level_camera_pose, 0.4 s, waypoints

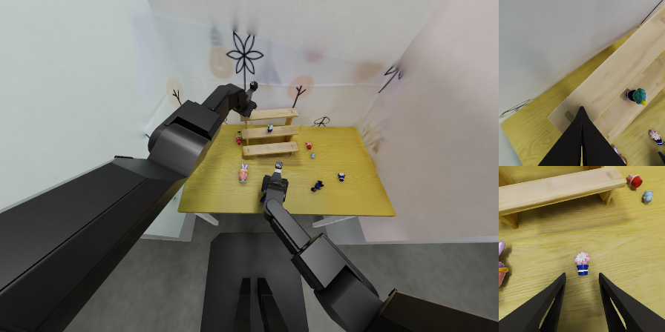R 118 601 267, 19 74 65, 97 -4 -24, 49. L -2 464 561, 31 86 41, 79 1 -61, 0. Base. Camera 642, 0 87 50, 100 0 0
R529650317519574565597496476049 L500616390531586541579501439000 B500500500

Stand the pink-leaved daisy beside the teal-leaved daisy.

R530649317519574565597498475050 L498620388530587539579500439000
